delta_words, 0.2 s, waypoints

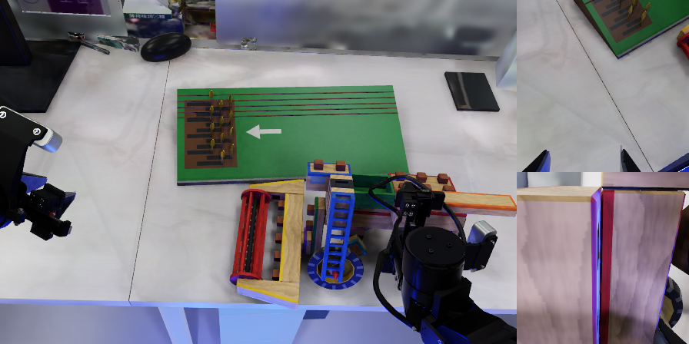R 245 571 339, 12 36 93, 4 93 -36, 79. L -235 498 310, 32 71 63, 89 1 -46, 44. Camera 700, 4 82 57, 100 -5 0

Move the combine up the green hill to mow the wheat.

R right 14 up 54 away 46 tipaway 9 ccw 2 tipleft 3 close 40 L right 0 tipaway 0 open 1
